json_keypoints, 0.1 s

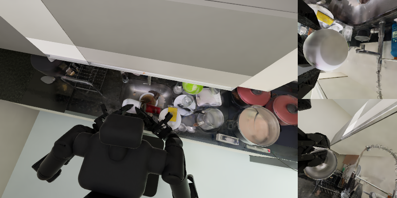R 256 13 450, 42 84 33, 53 6 -85, 7. L 273 18 414, 67 -73 -13, 18 -2 98, 95. Camera 60 -113 1340, 29 6 -95, 20 -98 0
{"right": {"points": [205.5, -87.9, 410.8, 249.2, 12.6, 461.5, 263.5, 14.3, 438.5]}, "left": {"points": [192.3, 105.6, 429.5, 283.2, 17.4, 469.9, 262.9, 19.3, 357.1]}}

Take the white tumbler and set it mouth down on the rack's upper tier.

{"right": {"points": [205.5, -87.8, 410.7, 251.0, 12.9, 458.3, 261.6, 14.2, 441.4]}, "left": {"points": [205.5, 91.5, 426.5, 296.1, 3.4, 466.9, 276.6, 4.9, 355.6]}}
